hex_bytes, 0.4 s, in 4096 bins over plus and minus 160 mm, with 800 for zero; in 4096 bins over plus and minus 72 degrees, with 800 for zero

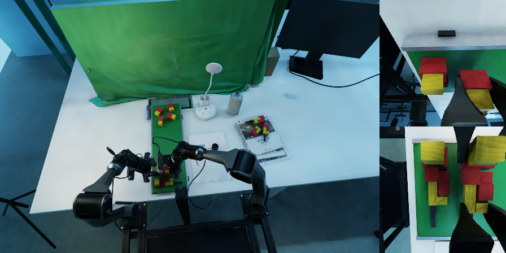R -104 964 347, -26 97 -1, -9 -1 100, 31. L -185 962 338, 49 87 5, -8 -1 100, 38. Camera 1040, -1 85 53, 100 2 0

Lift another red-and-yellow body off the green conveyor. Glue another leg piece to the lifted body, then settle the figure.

7E880486A8048057FFFFF84380085E800800800FFF
